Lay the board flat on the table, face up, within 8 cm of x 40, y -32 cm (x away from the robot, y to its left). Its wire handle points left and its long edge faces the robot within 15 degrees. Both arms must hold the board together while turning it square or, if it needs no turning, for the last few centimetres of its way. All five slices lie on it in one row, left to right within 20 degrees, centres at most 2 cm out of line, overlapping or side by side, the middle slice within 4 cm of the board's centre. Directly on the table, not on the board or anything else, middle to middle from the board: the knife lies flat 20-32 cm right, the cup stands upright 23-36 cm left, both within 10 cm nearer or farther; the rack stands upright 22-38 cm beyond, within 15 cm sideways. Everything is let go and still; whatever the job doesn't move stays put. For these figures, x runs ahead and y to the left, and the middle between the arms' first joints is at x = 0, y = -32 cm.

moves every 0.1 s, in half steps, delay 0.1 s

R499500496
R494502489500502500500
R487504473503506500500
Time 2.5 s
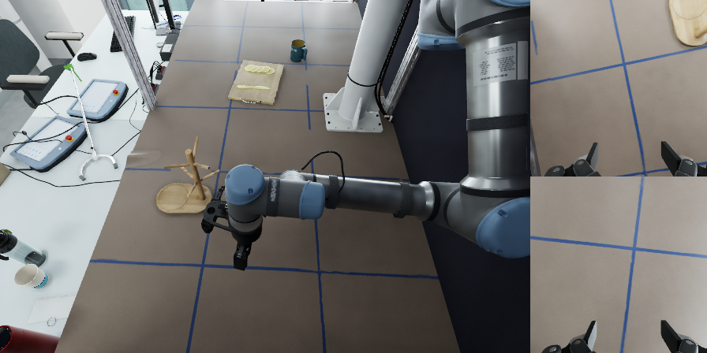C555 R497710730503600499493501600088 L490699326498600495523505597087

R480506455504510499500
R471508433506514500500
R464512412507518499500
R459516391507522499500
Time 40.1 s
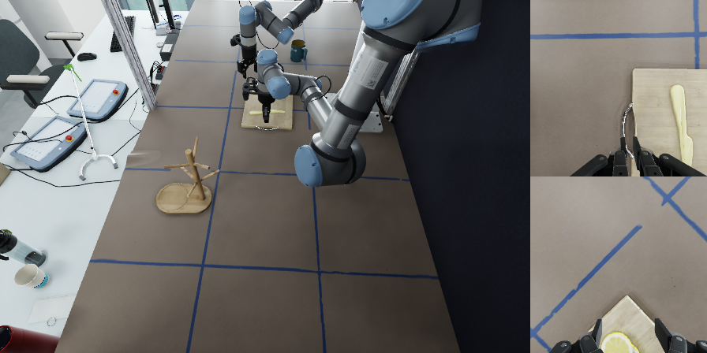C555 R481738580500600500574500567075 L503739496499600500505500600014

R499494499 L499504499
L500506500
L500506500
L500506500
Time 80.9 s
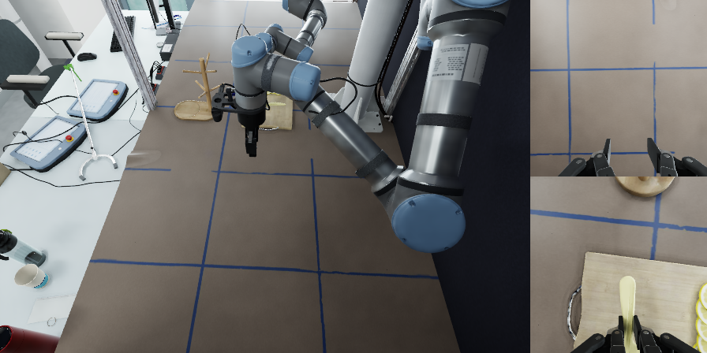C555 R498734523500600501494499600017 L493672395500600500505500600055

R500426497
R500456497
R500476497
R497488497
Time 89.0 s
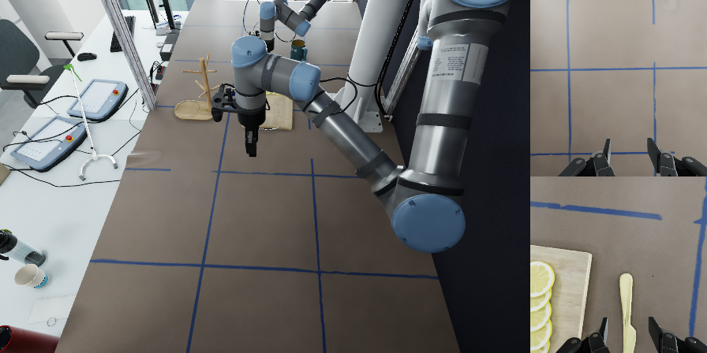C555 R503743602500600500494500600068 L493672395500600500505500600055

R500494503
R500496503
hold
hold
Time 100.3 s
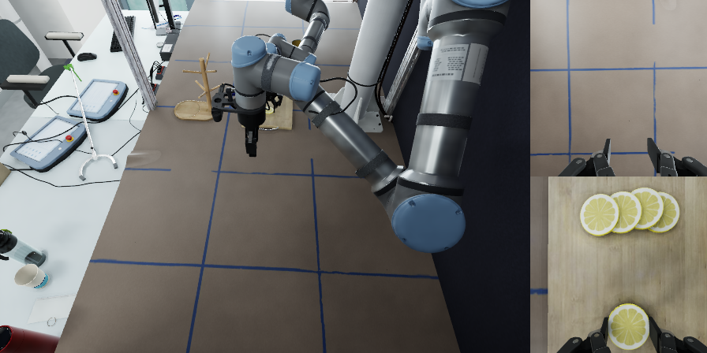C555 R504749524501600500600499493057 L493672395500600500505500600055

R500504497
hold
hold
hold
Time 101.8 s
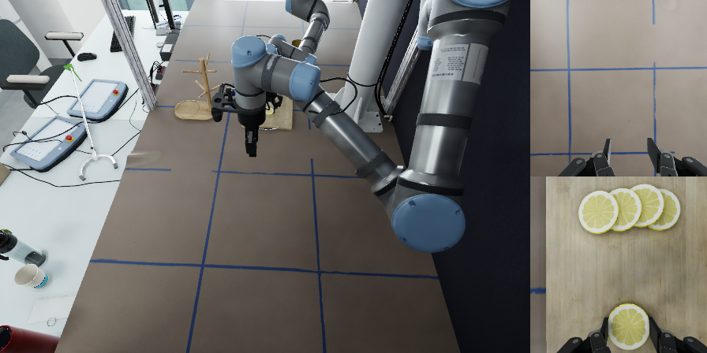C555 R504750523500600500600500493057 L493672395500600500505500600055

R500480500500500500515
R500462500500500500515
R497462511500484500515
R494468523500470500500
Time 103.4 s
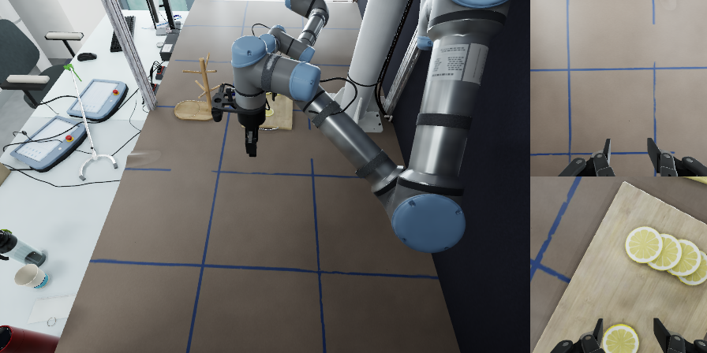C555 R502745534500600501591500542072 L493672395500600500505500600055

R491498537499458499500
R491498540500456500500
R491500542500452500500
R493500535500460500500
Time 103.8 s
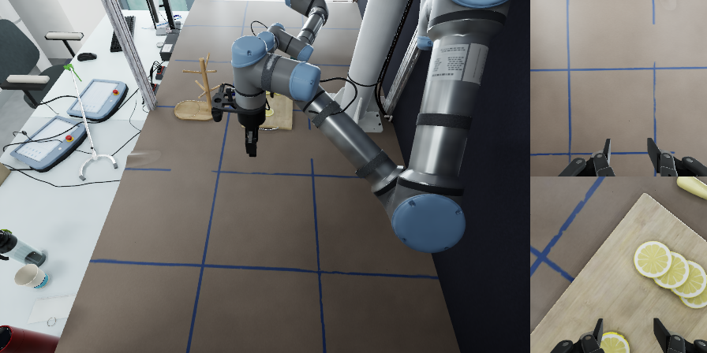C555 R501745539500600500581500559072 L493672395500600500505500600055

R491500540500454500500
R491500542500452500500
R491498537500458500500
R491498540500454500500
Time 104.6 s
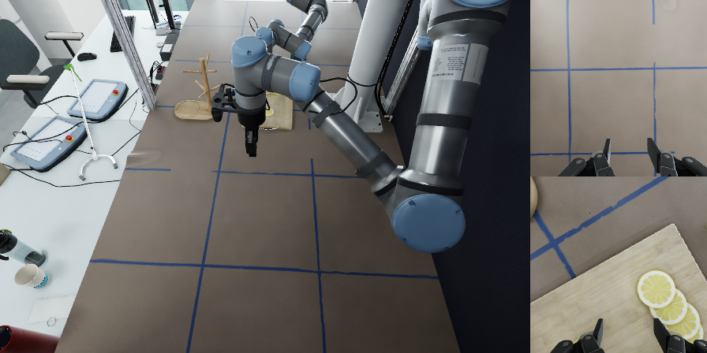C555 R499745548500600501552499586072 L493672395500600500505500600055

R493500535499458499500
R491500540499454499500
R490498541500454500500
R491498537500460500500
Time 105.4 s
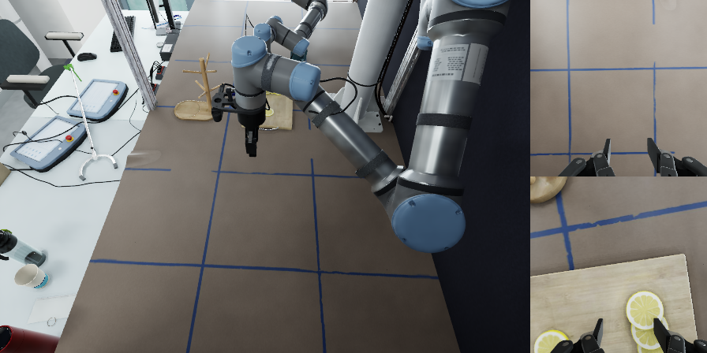C555 R498745556500600501517499598072 L493672395500600500505500600055

R494500528499470501500
R494500525500472500500
R494500525500472500500
R494498525499472499500
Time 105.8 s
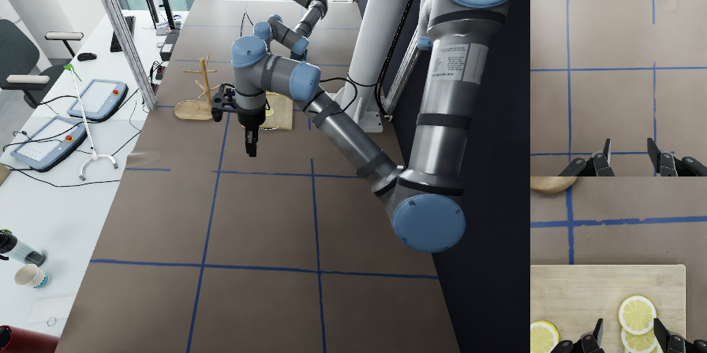C555 R497745559500600501506499600072 L493672395500600500505500600055

R494498523499476499500
R497502517499482499500
R497506511500488500500
R499510507500494500500
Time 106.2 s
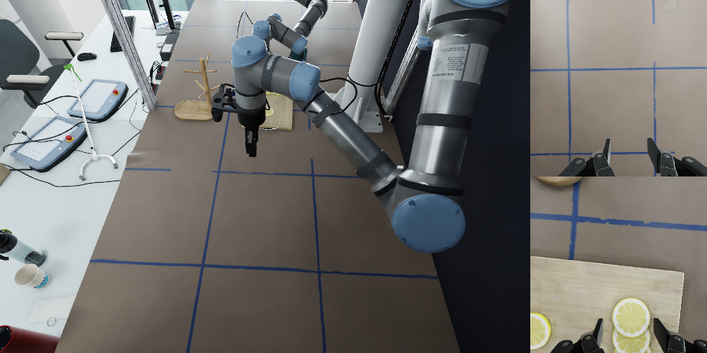C555 R497745562500600500495500600072 L493672395500600500505500600055

R499512507
R499514507
R500514506
R501514504
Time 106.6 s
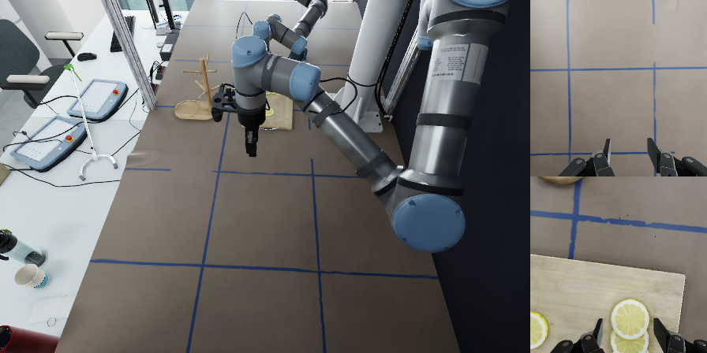C555 R496746562500600500494500600072 L493672395500600500505500600055

R501514504
R500512503
R500512503
R500512503
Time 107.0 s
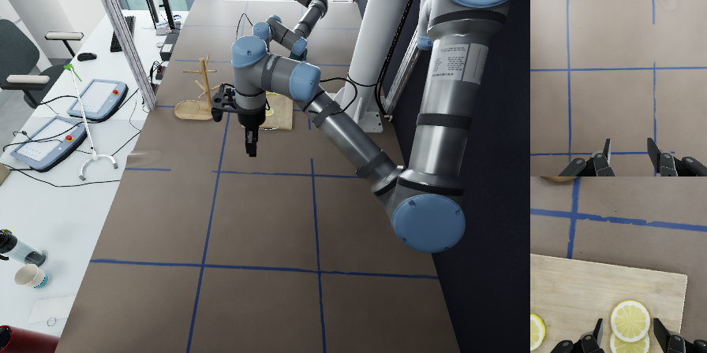C555 R497748562500600500494500600072 L493672395500600500505500600055

R500510503
R500510503
R500510503
R500510503
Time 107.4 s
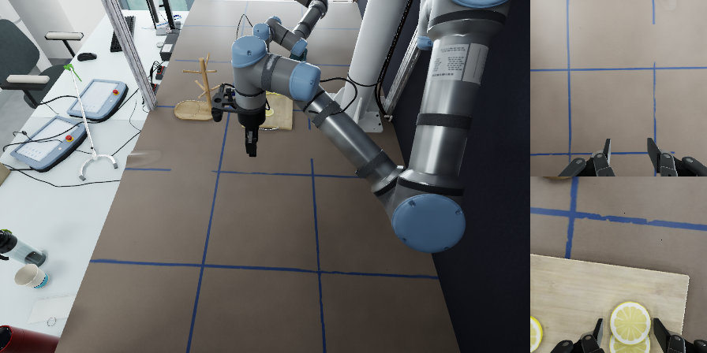C555 R496749562500600500494500600072 L493672395500600500505500600055

R500510503
R500510503
R501508501
R501506501
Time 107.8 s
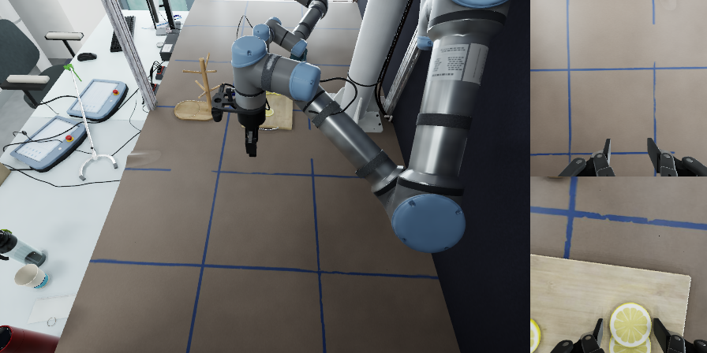C555 R496750562500600500494500600072 L493672395500600500505500600055

R501504501
R500504503
hold
hold
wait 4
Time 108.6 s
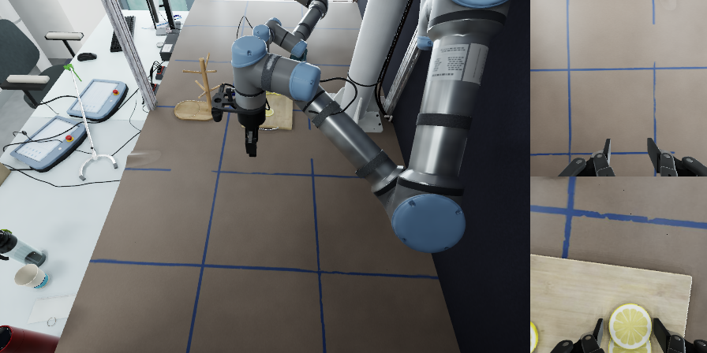C555 R497750562500600500494500600072 L493672395500600500505500600055

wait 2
R500498500500500500460
R500498500500500500460
R500498500500500500460
hold
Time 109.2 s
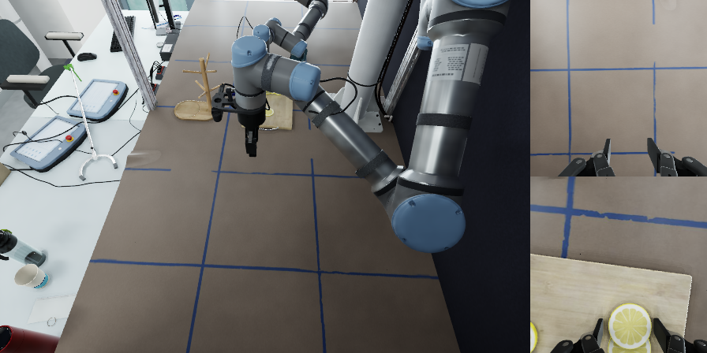C555 R497750562500600500494500600061 L493672395500600500505500600055

R500480500500500500460
R500462500500500500460
R503462489500516500460
R504470479500532500460
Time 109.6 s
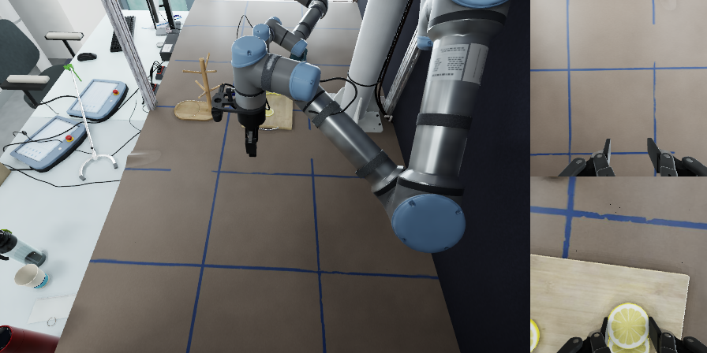C555 R497749562500600501494500600057 L493672395500600500505500600055

R509482469499548501490
R509488460499558501490
R513494456499562501490
R511496455500564500490
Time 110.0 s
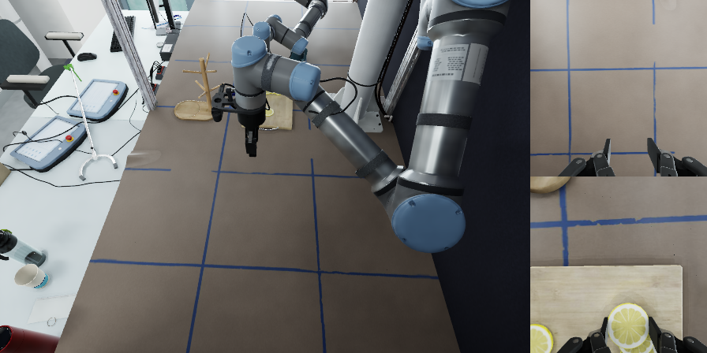C555 R497746559500600500515500599057 L493672395500600500505500600055

R511500455500566500490
R511502455500566500490
R511502455500566500490
R511502455500566500490
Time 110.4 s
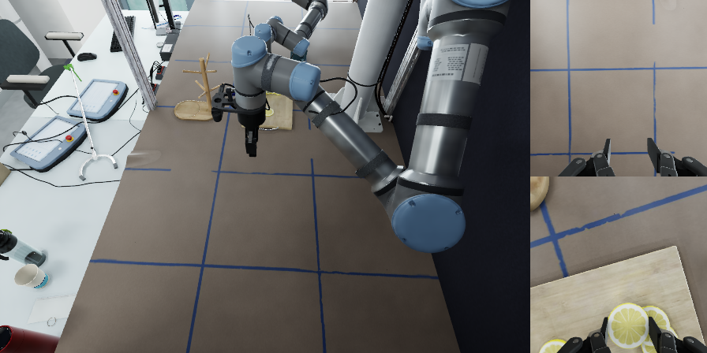C555 R499745555500600500538500592057 L493672395500600500505500600055

R513500456500566500490
R513500456500568500490
R514500455500568500490
R514500455500568500490
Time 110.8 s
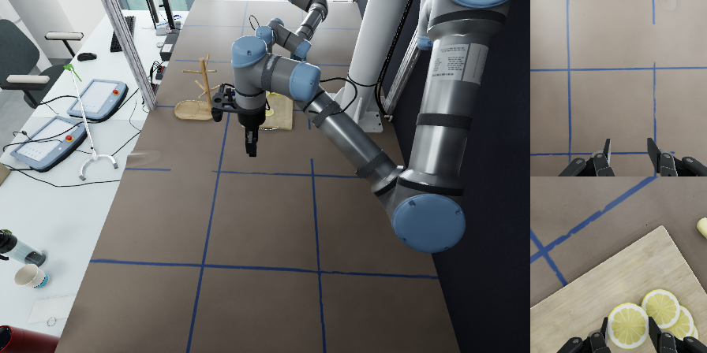C555 R500745550500600500562500578057 L493672395500600500505500600055

R513502453500566500490
R511502455500566500490
R511502455500566500490
R513500456500566500490
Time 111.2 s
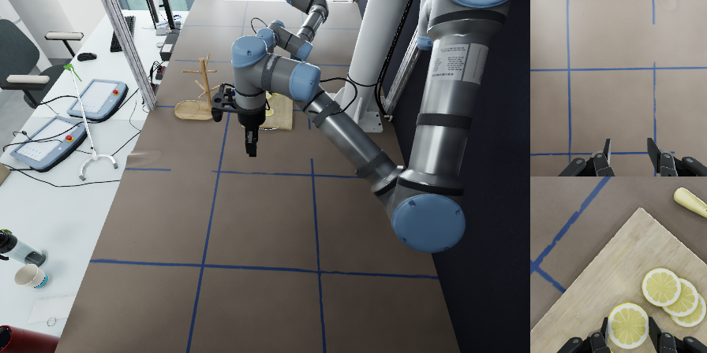C555 R501745544500600500584500555057 L493672395500600500505500600055

R513500456500566500490
R513500459500562500490
R510500465500552500490
R510500468500546500490
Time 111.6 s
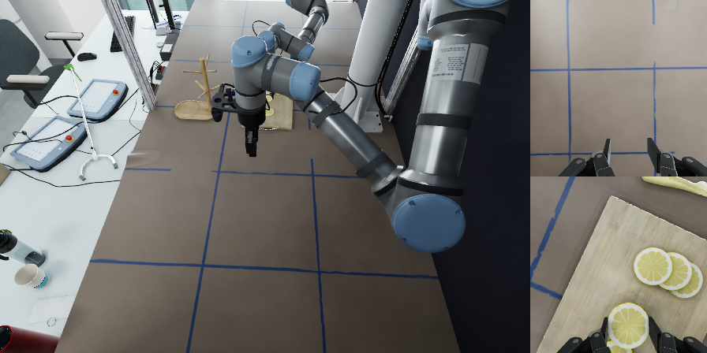C555 R503745540500600500595500530057 L493672395500600500505500600055

R509502469500542500490
R509502472500540500490
R507502476500532500490
R506500477500530500490
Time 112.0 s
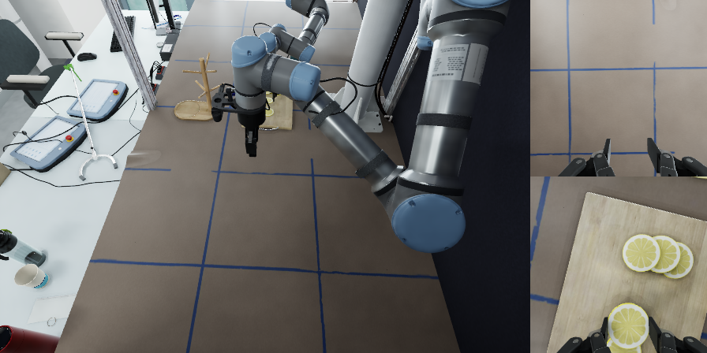C555 R504746537500600500599500513057 L493672395500600500505500600055

R506500477500528500490
R507500479500528500490
R507500479500528500490
R506500480500526500490
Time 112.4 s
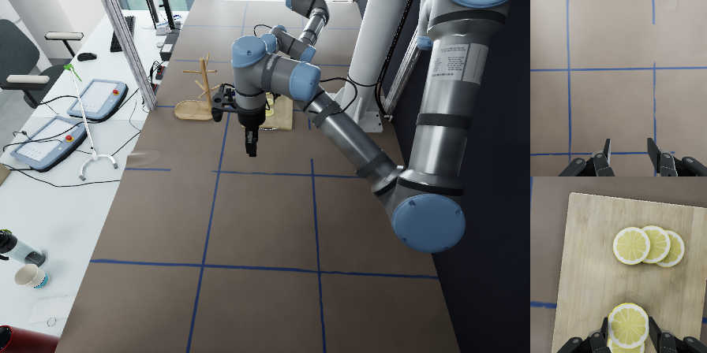C555 R504745534500600500600500501057 L493672395500600500505500600055

R504504484500518500490
R503506489500512500490
R503508492500506500490
R501510493
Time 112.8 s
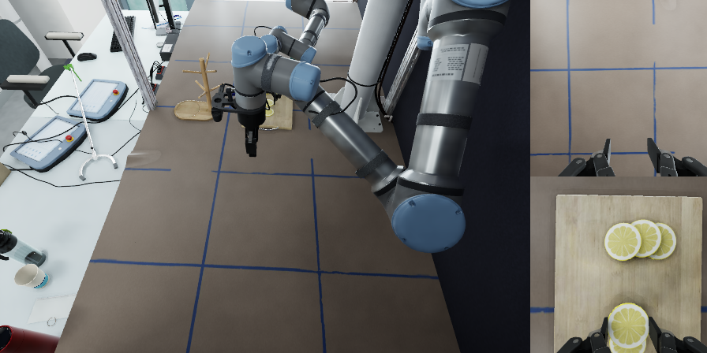C555 R504746533501600500600500494057 L493672395500600500505500600055

R503510494
R503510494
R503508494
R501508496
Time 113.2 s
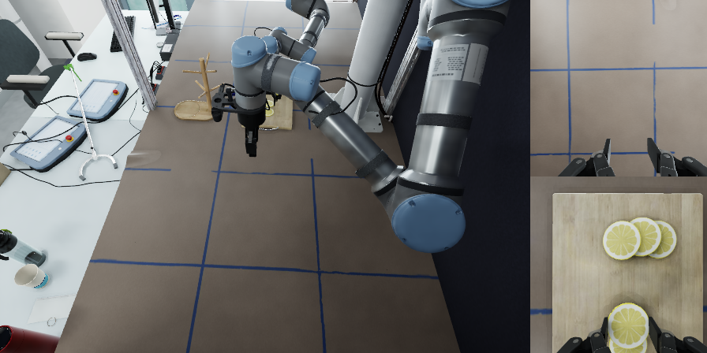C555 R504747533501600500600500493057 L493672395500600500505500600055

R501508496
R501508496
R501510496
R501510496
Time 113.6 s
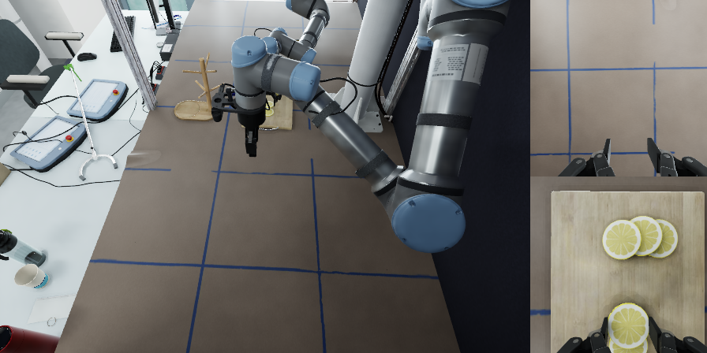C555 R504748533501600500600500493057 L493672395500600500505500600055

R501510496
R501510496
R501506496
R501504496
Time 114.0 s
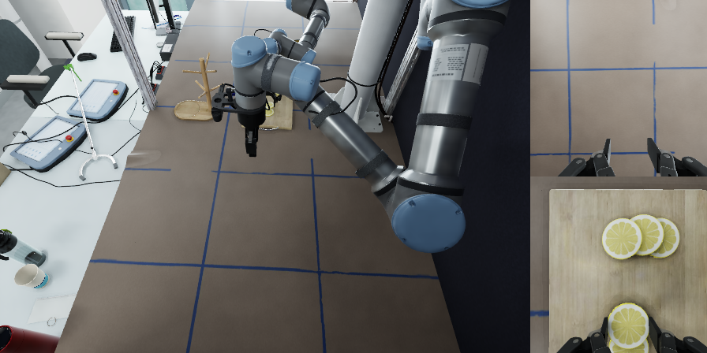C555 R504749533501600500600500493057 L493672395500600500505500600055

R501502496
R501502496
R501502496
hold
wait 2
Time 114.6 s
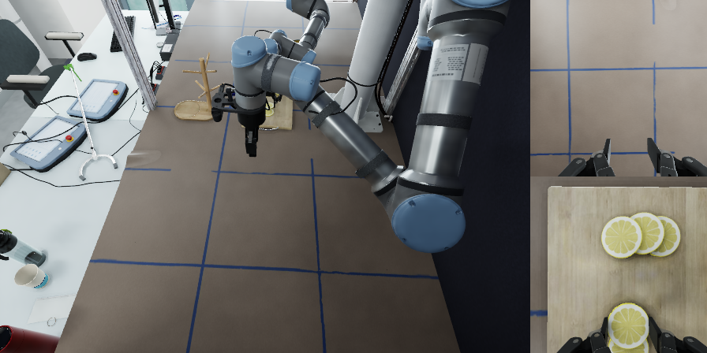C555 R505749532500600500600500493057 L493672395500600500505500600055

hold
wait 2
R501498501500500500515
R501498501500500500515
R501480501500500500515
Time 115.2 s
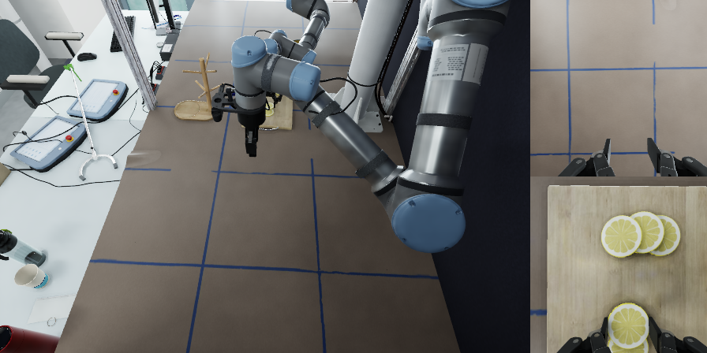C555 R505749532500600500600500493057 L493672395500600500505500600055

R500460500500500500515
R500462511500484500515
R497470523500466500500
R497482531500450500500
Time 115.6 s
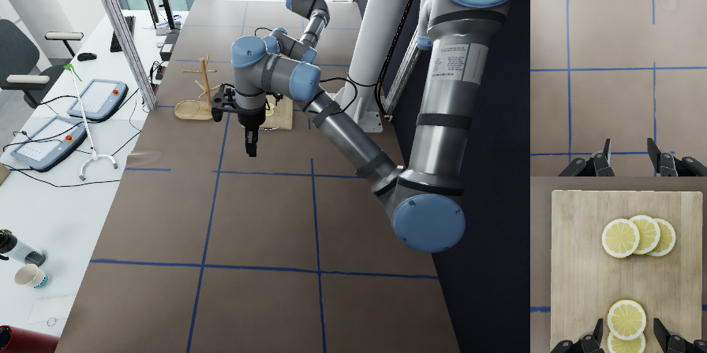C555 R505746532500600500600500497072 L493672395500600500505500600055

R497492540500440500500
R498496544500436500500
R498498544500434500500
R497500545500432500500
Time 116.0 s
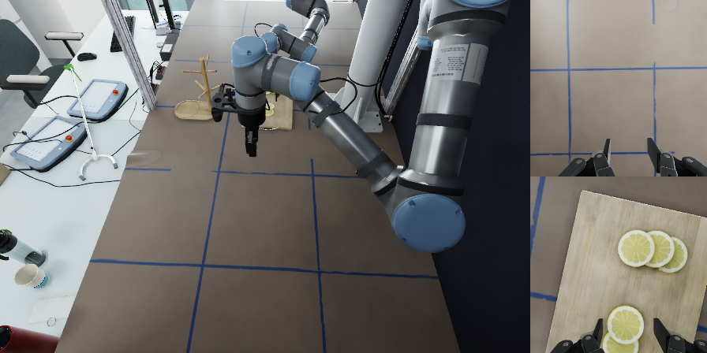C555 R505745536500600500598500518072 L493672395500600500505500600055

R497500545500430500500
R497500545500430500500
R500500545500430500500
R498500544500430500500
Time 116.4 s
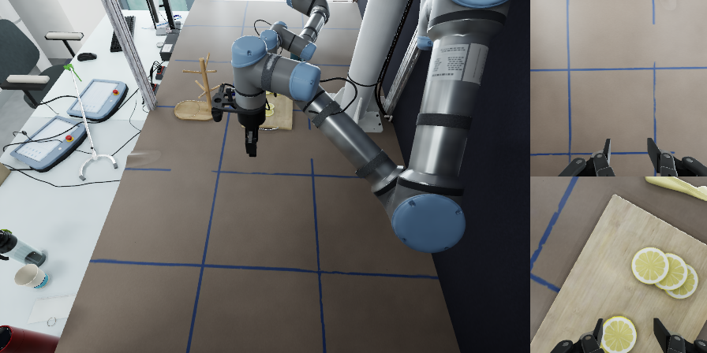C555 R505744541500600500589500545072 L493672395500600500505500600055

R498500544500430500500
R498500544500430500500
R498500544500430500500
R497500545500430500500
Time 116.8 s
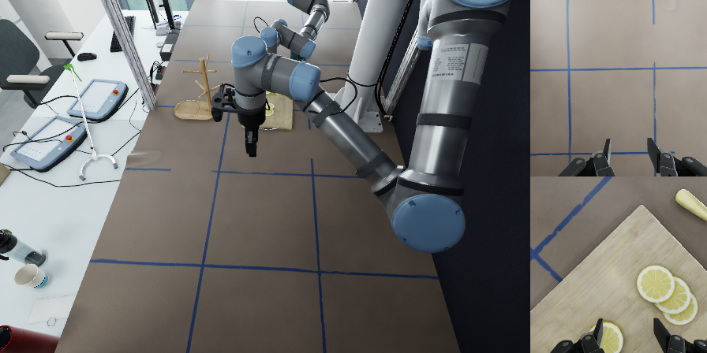C555 R505744547500600500569500572072 L493672395500600500505500600055

R497500545500430500500
R497500545500430500500
R498500544500430500500
R498500544500432500500
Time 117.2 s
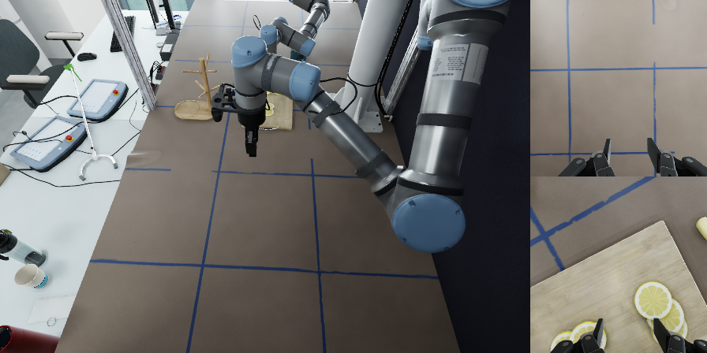C555 R504744552500600500545500589072 L493672395500600500505500600055

R498500544500432500500
R498500535500448500500
R498500533500450500500
R498500533500452500500
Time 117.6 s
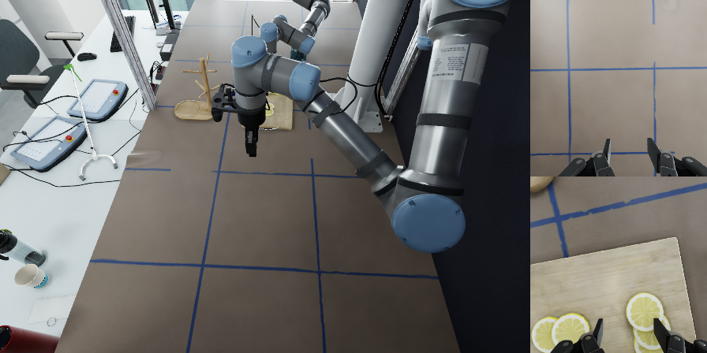C555 R504745557500600500521500598072 L493672395500600500505500600055

R498500527500456500500
R498500527500456500500
R498500527500458500500
R498500527500460500500
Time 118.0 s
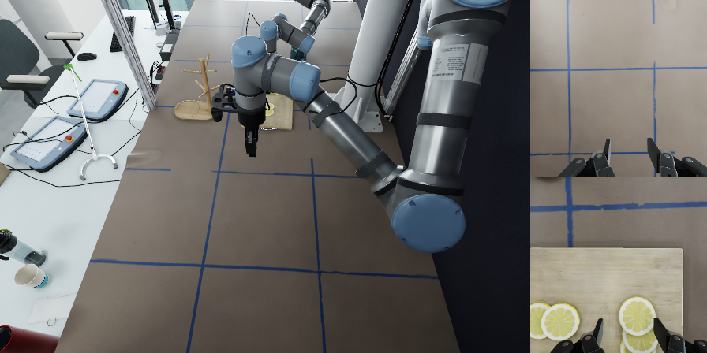C555 R504745559500600501505499600072 L493672395500600500505500600055

R498500524500466500500
R499504518500476500500
R499508513500486500500
R499512507500492500500
